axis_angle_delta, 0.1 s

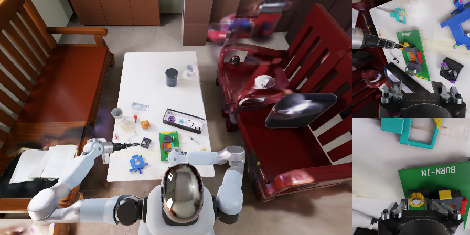R 449 -11 43, 50 -5 -86, 8 100 -1, 32. L 432 268 210, 36 -72 -60, 21 69 -69, 62. Camera -90 32 1383, 53 -3 -85, -3 -100 2

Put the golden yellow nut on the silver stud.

right position: 0.2 0.5 0.1; rotation: 0.06 0.00 -1.00 9.6; gripper: 0.0
left position: 0.0 0.0 0.0; rotation: -0.68 -0.53 0.50 0.1; gripper: 6.2
